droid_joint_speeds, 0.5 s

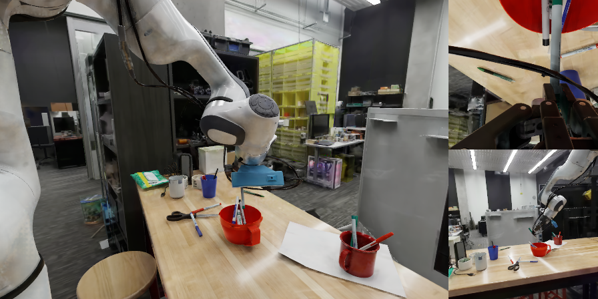R joints -23 1 8 -135 67 143 -108, 574 -72 181, 51 42 -75, -62 78 2, 12. Camera -44 -406 432, 82 54 -20, 54 -84 -1

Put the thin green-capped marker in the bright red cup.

[-0.01, 0.00, 0.01, 0.00, 0.01, 0.00, -0.01, 1.00]
